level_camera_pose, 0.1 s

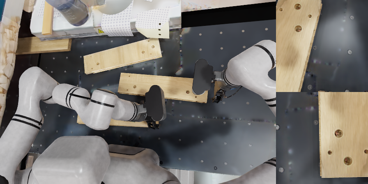R 112 702 137, -8 100 2, 16 0 99, 62. L -109 694 43, 23 97 -1, 8 -3 -100, 62. Camera 751, -25 95 20, 97 26 0
R528676284492600502516500599062 L473674261523597499508497400062

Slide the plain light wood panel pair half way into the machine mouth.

R528676284492600501515500599062 L474674261524597499504498400062
